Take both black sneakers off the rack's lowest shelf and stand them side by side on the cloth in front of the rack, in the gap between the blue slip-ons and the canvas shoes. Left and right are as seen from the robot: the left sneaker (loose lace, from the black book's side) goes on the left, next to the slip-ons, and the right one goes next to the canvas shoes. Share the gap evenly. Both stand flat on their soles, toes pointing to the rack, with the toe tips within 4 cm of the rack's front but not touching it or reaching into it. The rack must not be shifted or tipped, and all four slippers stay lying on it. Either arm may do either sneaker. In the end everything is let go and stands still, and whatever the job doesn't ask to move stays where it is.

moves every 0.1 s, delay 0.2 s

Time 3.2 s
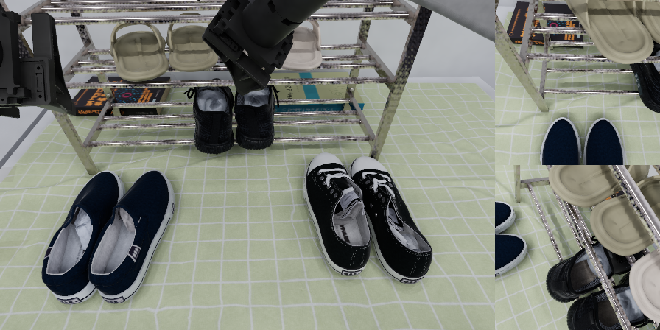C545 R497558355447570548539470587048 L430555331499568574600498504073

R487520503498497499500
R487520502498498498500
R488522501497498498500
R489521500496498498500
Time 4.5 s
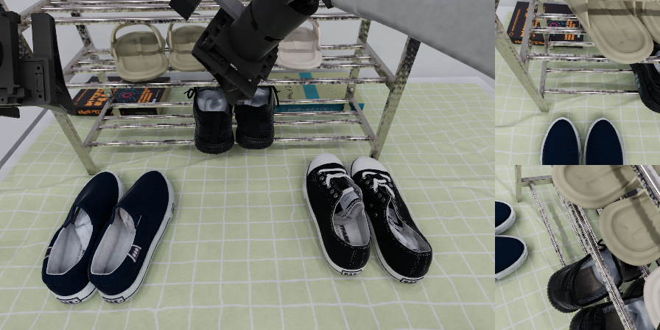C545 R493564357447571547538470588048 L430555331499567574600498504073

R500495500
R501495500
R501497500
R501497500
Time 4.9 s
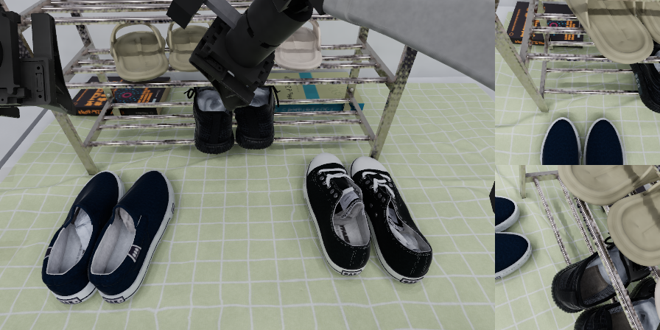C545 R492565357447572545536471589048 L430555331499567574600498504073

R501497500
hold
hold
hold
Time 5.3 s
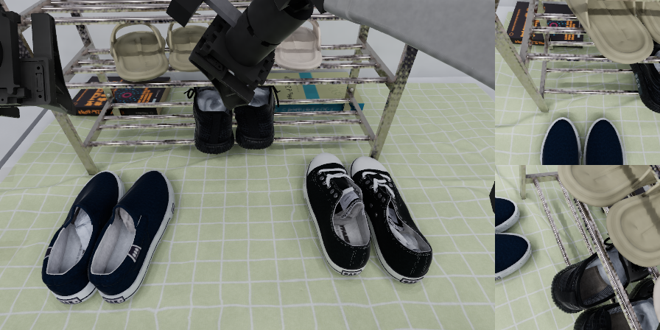C545 R492565357447572545536471589048 L430555331499567574600498504073

R497503502
R493508504
R489513507
R486519509
R484523510
R485523510
R485521511
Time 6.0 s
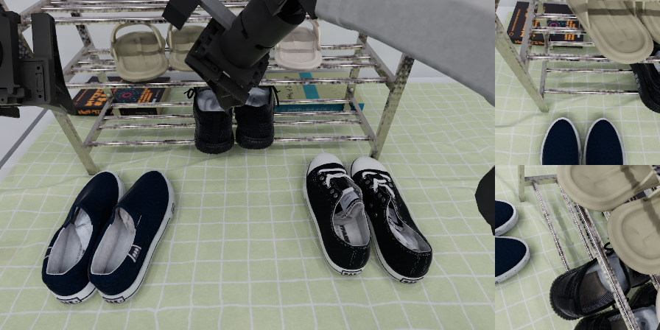C545 R489568359447572545536471589048 L430555331499567574600498504073

R486519511
R487518512
R488518511
R490520509
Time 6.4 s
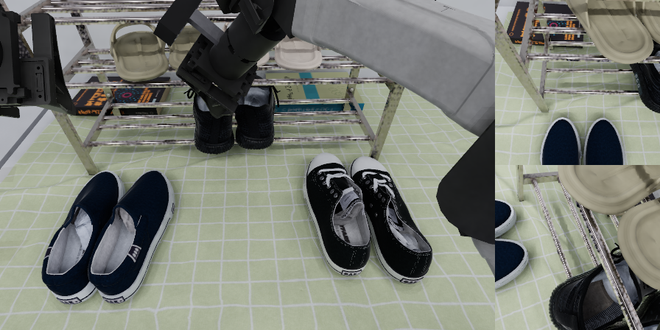C545 R485573362446572544535471589048 L430555331499567574600498504073

R491521507
R492522505
R494524503
R497525501498502498500
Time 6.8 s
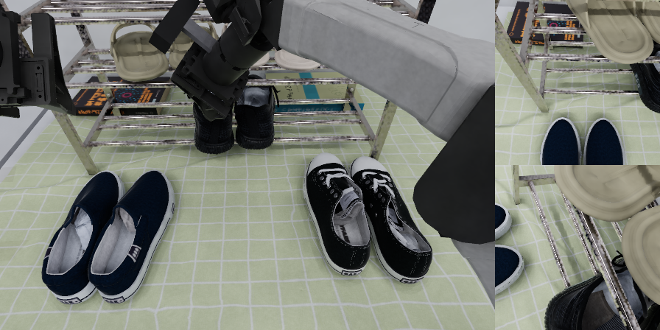C545 R482576364445570545535470589048 L430555331499567574600498504073

R499530500497502497500
R500531499496503496500
R500528499497503497500
R500525499497502497500
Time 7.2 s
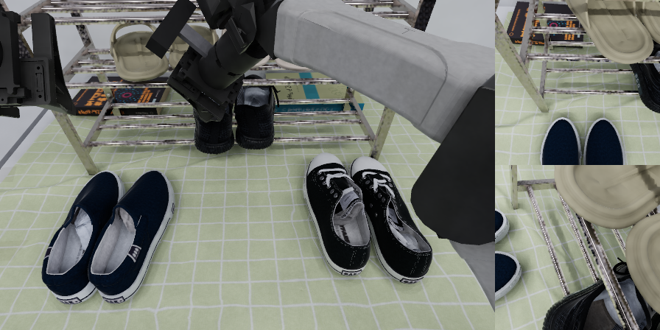C545 R480578365444569546535469589048 L430555331499567574600498504073

R500527499496502496500
R500524501497503496500
R499524502497503497500
R499519502498503497500
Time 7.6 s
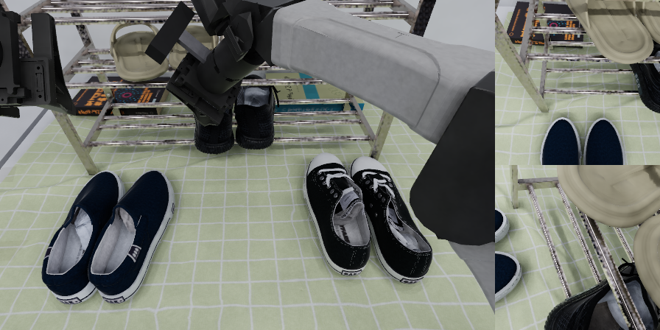C545 R479581365444569545535470589048 L430555331499567574600498504073

R500512502499503498500
R501508502499503499500
R501507502
R501507502
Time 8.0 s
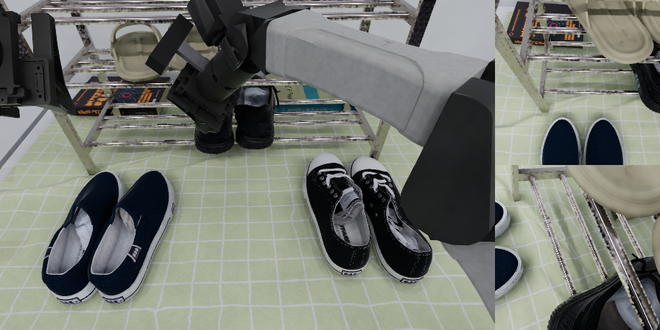C545 R479584365445571544534471589048 L430555331499567574600498504073

R501507501
R501507501
R501506501
R500505500
hold
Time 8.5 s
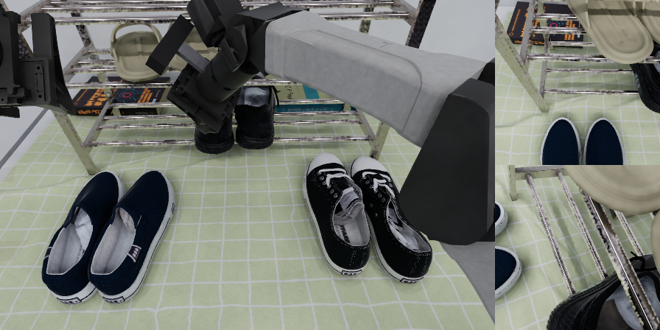C545 R479585366446571545536471589048 L430555331499567574600498504073

hold
hold
hold
hold
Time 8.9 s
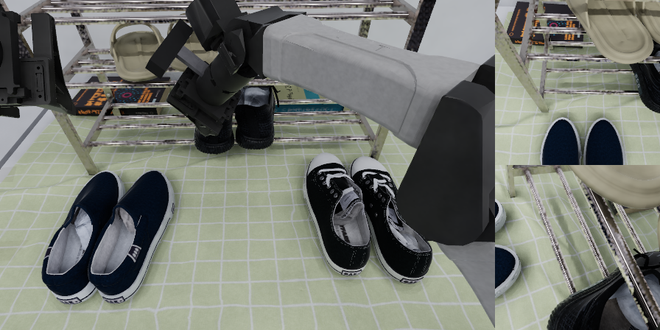C545 R479586366447572545536471589048 L430555331499567574600498504073

R500498495497499501500
R500498490494499503500
R499497482492499505495
R498495477490499506495
R499495470488499506500
R499494468488499506500
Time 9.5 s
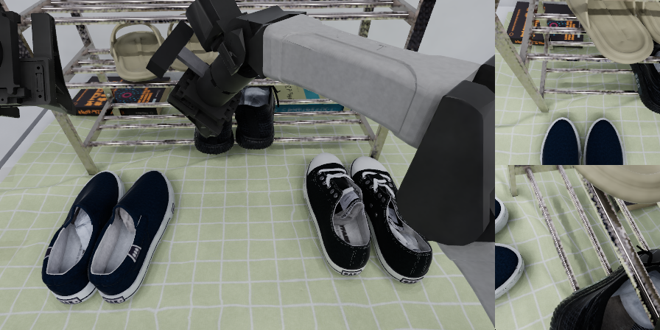C545 R479587364447573544537474589043 L430555331499567574600498504073

R499493469489498506500
R498491472489498506500
R498490475489498507500
R499489478491498506500
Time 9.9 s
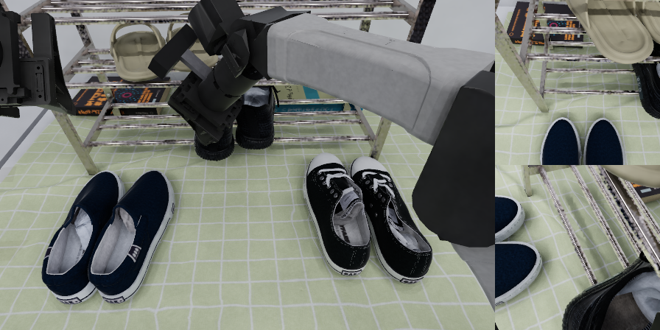C545 R479587358445575537539484591043 L430555331499567574600498504073

R500488484491498507495
R500488491490498507495
R501487495491498507500
R497487500492498510500
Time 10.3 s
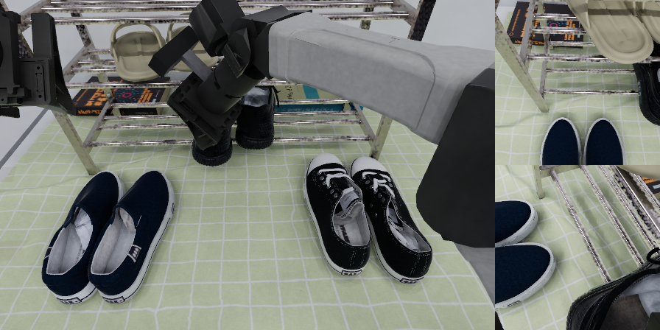C545 R479588355443576531539492592038 L430555331499567574600498504073

R499497501491499509500
R500505498491499506500
R500506498493499504500
R500502498495499503500
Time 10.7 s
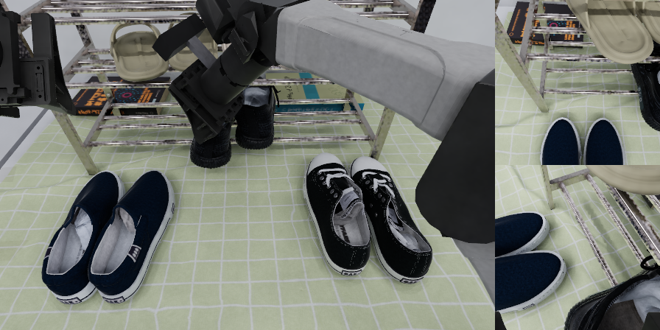C545 R478584354437573526539502592038 L430555331499567574600498504073

R501501499497499502500
R501501500497499502463
R501501499497499502463
R500500499498499502477
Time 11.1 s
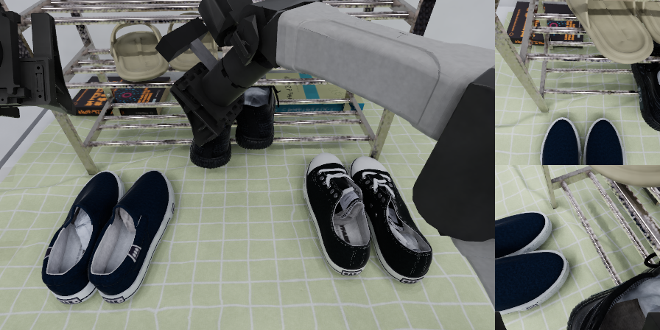C545 R478585354436573525539504592023 L430555331499567574600498504073

R499500499499499501487
R499500499499499501487
R500500500500499500488
hold
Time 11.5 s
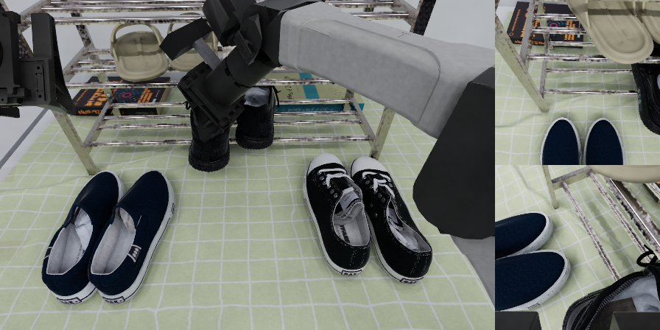C545 R478585354435573523539506592013 L430555331499567574600498504073

hold
hold
hold
R501494495
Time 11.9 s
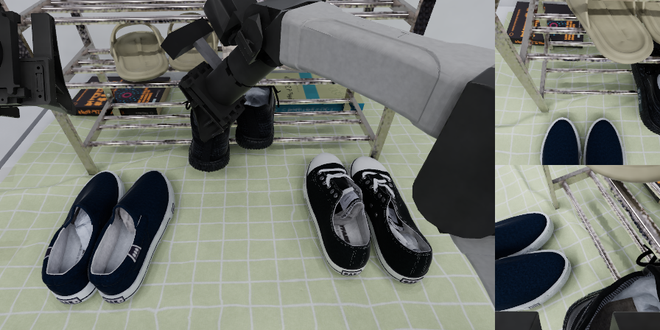C545 R478585354435572522539507592013 L430555331499567574600498504073

R501489490
R501483480
R501477470
R501472458
R499466451
R499464458503502502490
R501464461504503503490
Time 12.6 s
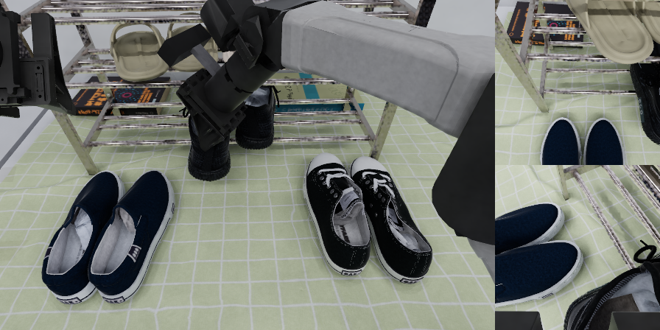C545 R479585344437575518537510592012 L430555331499567574600498504073

R503465462506505503490
R506466462506506502490
R505468459506506502490
R504470459506506503490
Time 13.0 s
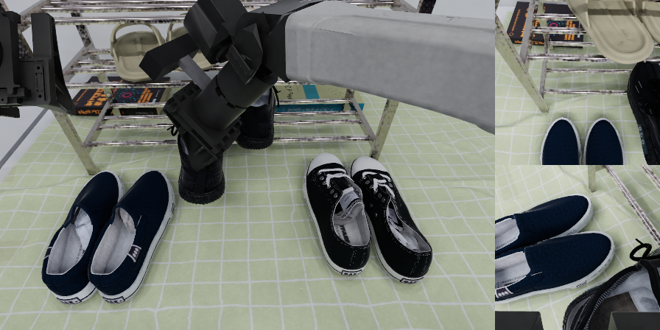C545 R478583330438577516538512592012 L430555331499567574600498504073

R505473459506507503490
R506482461506507502490
R507489464506508502490
R508494468506508502490
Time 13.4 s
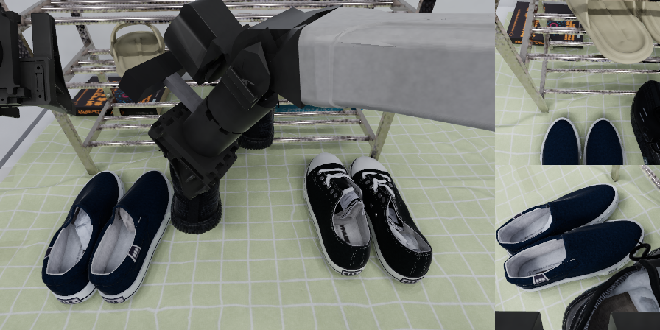C545 R477582316438577516539512591012 L430555331499567574600498504073

R509503474505508502490
R508509481506507502490
R508506489506507502490
R509506496506506502490
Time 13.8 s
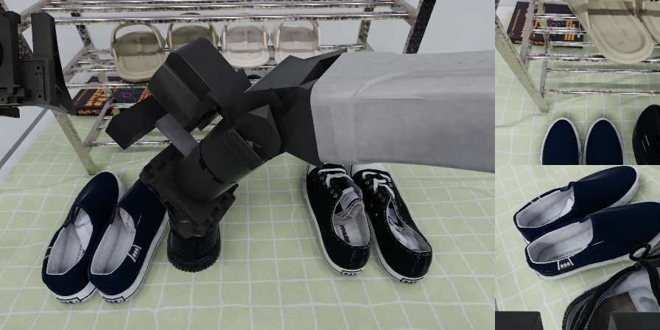C545 R477588304440578517541512590012 L430555331499567574600498504073

R507503501506505504490
R506500504507504504490
R506498504507504503490
R505495504507503503490
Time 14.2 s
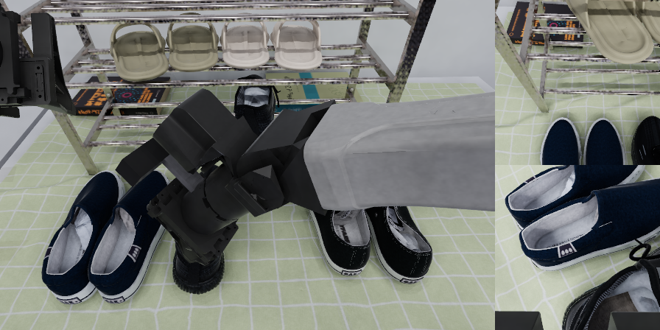C545 R478598301441578518544513589012 L430555331499567574600498504073

R505493504506503503490
R505494503505503502490
R506496502505503502490
R506498502505503501490
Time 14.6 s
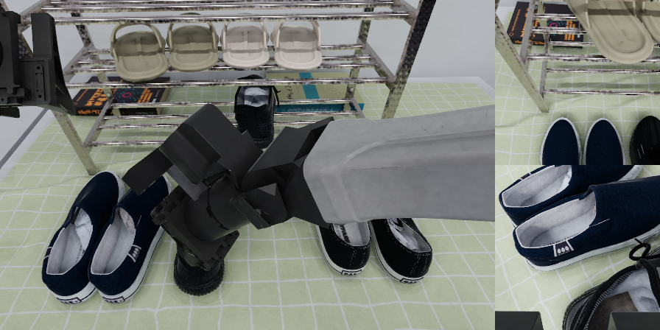C545 R478600302440577520544512589012 L430555331499567574600498504073

R507499502505502501490
R507501501504502501490
R507500501504502500490
R507498501504503500490
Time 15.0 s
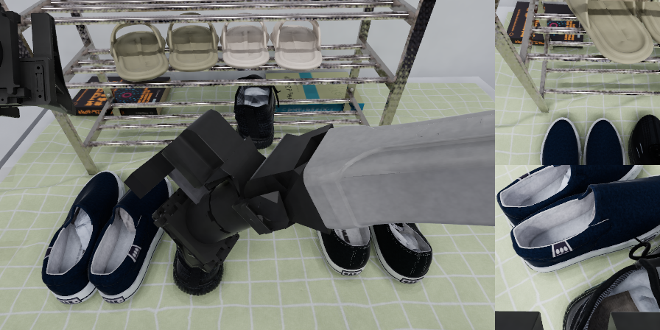C545 R477601302438576521544511589012 L430555331499567574600498504073

R508498501503503499490
R508498500503503499490
R508498500504502499490
R508498501504502499490
R508498501503502499490
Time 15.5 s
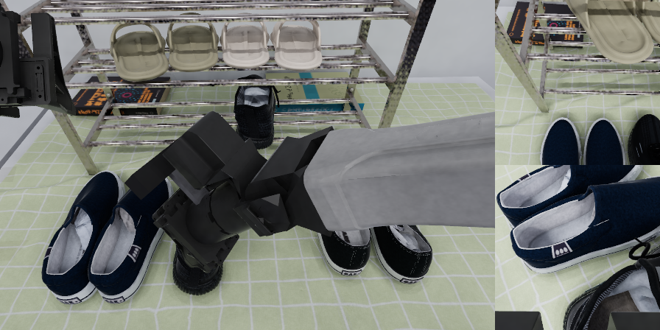C545 R477601302438576521544511589012 L430555331499567574600498504073

R506498501502502499490
R504498502
R503498502
R502498502
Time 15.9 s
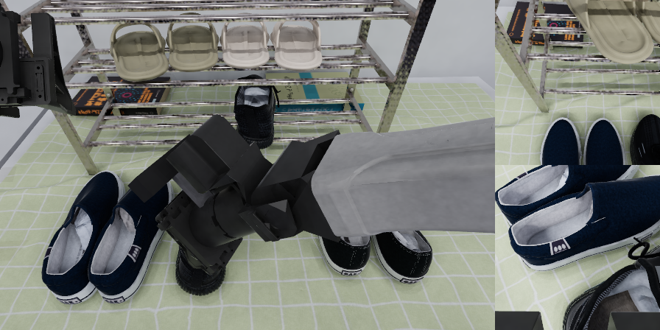C545 R479601302439576523545509589012 L430555331499567574600498504073

R501498501
R500498501
R500498501
R499498501
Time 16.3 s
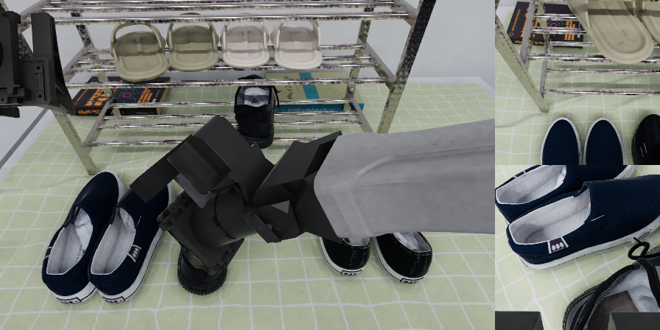C545 R479601302440576524546509588012 L430555331499567574600498504073

R499498501
R499498501
R499498501
R499498501
R499498501
R499498501
R499498501
R499498501
R499498500
R499498500
R499498501
R499498500501500501523
R499498500501500501523
R499499500500500501521
R498503498
R498505497
R498505497
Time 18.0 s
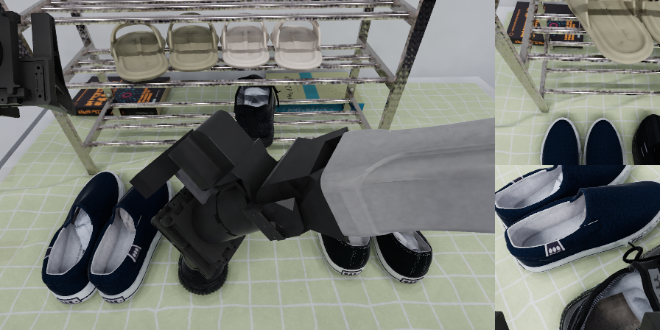C545 R480599303439575527547507588035 L430555331499567574600498504073

R499505497
R499505497
R500506497
R500506497
R500506498
R501506498
R501506498
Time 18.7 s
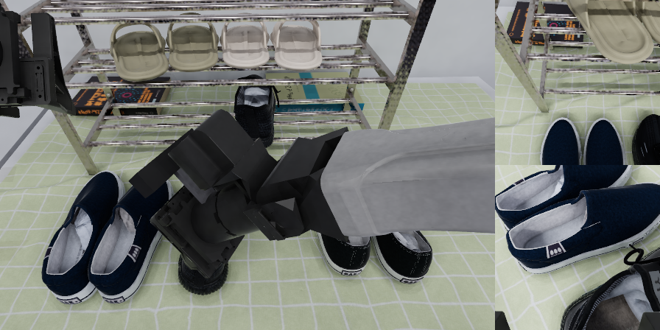C545 R479599303438574526546507588035 L430555331499567574600498504073

R501505499
R501505500
R501503500
R501502499
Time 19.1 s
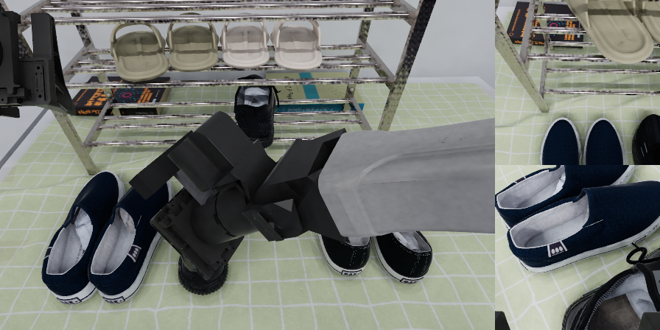C545 R479600302439575525546508588035 L430555331499567574600498504073

hold
R501481501
R501462502
R499443508
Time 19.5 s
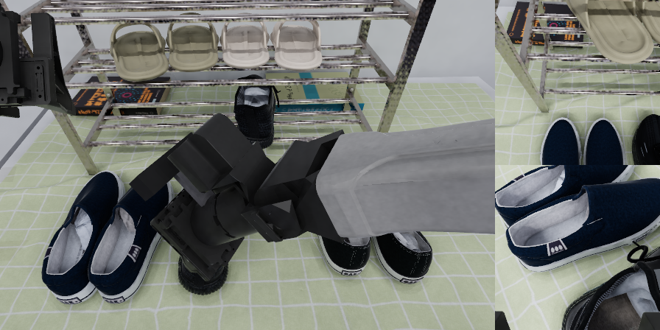C545 R480601302440577524546508588035 L430555331499567574600498504073

R494427516505499507500
R505429528513497504504
R517434538520494501500
R524444541523492499508
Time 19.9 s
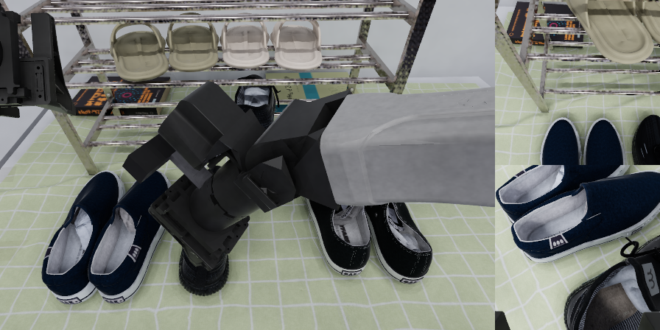C545 R482590303445580522547508588036 L430555331499567574600498504073

R527451542524492498506
R528456541524492496500
R528456540524492496505
R528455540524492496505
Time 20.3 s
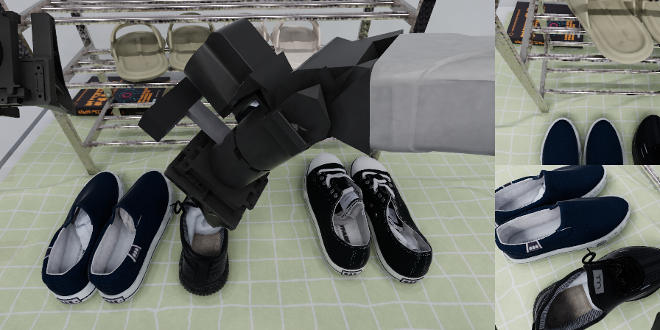C545 R491582314446579530541493591044 L430555331499567574600498504073

R529454540524493496500
R530454539524493495505
R530454539524493495505
R530454538523492495500
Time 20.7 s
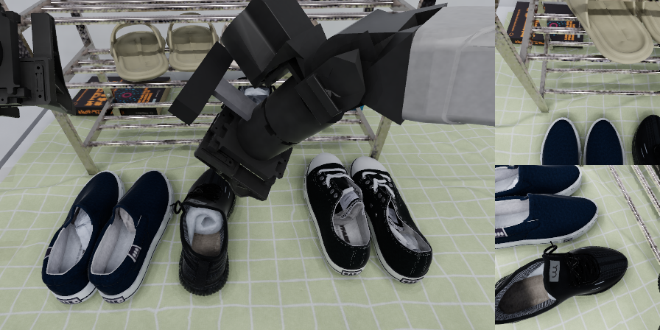C545 R499577324449577539533476591050 L430555331499567574600498504073

R531454538524492494505
R530453538524492494505
R528453537524492495500
R523460537523493495500
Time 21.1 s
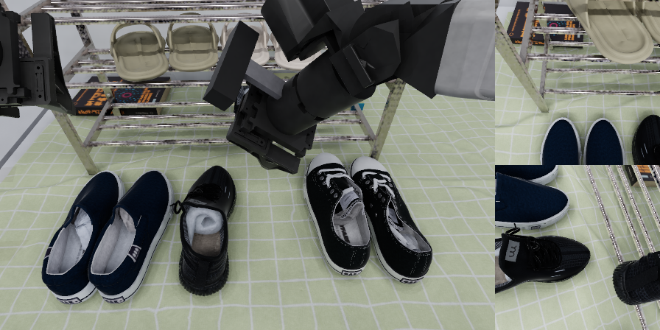C545 R509573335451574547525460588058 L430555331499567574600498504073

R516466535520494496500
R512473527516494496500
R505482521511496497500
R498488517508497498500
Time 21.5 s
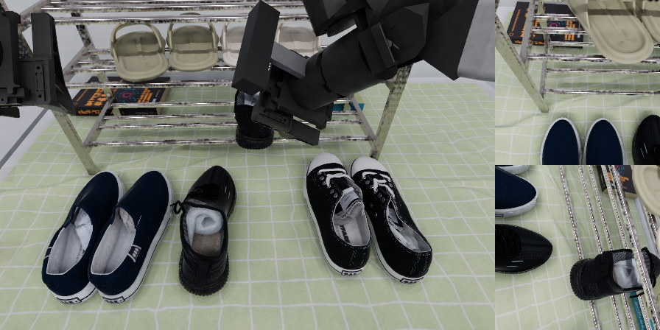C545 R515567346452567556519445582058 L430555331499567574600498504073

R493493515506498499500
R493494514505498499500
R493491512505499500500
R494488512505499500500
